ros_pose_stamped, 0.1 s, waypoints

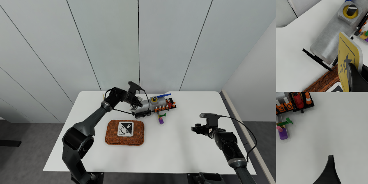R 252 -331 256, 62 -5 -78, -7 -100 0, 60. L 417 57 284, 43 -31 -85, -61 -80 -1, 4. Camera -60 24 955, 63 2 -77, 1 -100 -2
right_pose: {position: {x: 0.2524, y: -0.3312, z: 0.2558}, orientation: {x: 0.944, y: -0.033, z: 0.329, w: 0.013}}
right_gripper: {position: 0.0598}
left_pose: {position: {x: 0.4170, y: 0.0569, z: 0.2835}, orientation: {x: 0.911, y: -0.309, z: 0.262, w: 0.083}}
left_gripper: {position: 0.0045}

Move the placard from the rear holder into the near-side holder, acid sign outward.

right_pose: {position: {x: 0.2523, y: -0.3312, z: 0.2559}, orientation: {x: 0.944, y: -0.031, z: 0.328, w: 0.009}}
right_gripper: {position: 0.0596}
left_pose: {position: {x: 0.4113, y: 0.0268, z: 0.2676}, orientation: {x: 0.802, y: -0.494, z: 0.283, w: 0.178}}
left_gripper: {position: 0.0000}
